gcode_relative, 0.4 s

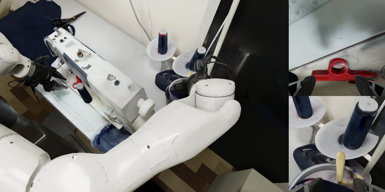R 513 -479 247, 57 41 -71, 66 -75 10, 36. L 256 -7 60, 44 -24 -87, 48 88 0, 45. Camera 153 -562 789, 35 28 -89, 64 -77 1

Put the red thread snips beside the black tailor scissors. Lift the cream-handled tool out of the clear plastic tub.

T1 G91 G1 X23.0 Y9.5 Z-21.8 A0.0 B-0.2 C-1.6 S35.5
T2 G91 G1 X16.7 Y-7.2 Z-24.7 A0.2 B-0.1 C3.5 S45.6
